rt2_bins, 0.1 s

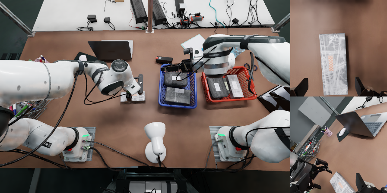R 396 -64 271, 17 90 -41, 59 -42 -69, 89. L 294 149 128, 3 -2 -100, -100 1 -3, 88. Camera -11 34 933, 32 2 -95, 0 -100 -2

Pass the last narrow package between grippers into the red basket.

0 128 129 128 131 127 128 0 128 128 125 128 128 129 0
